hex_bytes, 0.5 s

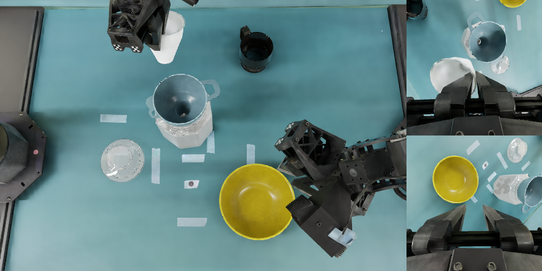R 113 565 98, -45 89 6, -70 -39 60, 29. L -102 536 317, 15 95 -26, -26 -22 -94, 1. Camera 779, -4 96 28, 100 4 0

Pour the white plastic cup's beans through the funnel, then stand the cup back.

8D1A228E28327A2B0C83164D5C38CF9EF768A75FBD
